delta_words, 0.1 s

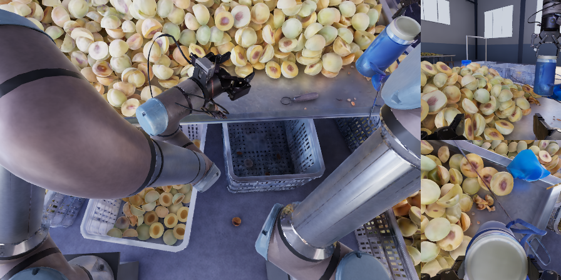R 548 492 557, -3 100 0, 43 1 -90, 78. L 101 553 470, 73 18 66, 68 0 -74, 87. Camera 760, 3 92 40, 100 -3 0

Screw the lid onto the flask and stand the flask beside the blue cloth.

R right 63 near 17 tipaway 1 ccw 13 tipleft 1 close 40 L right 0 open 1
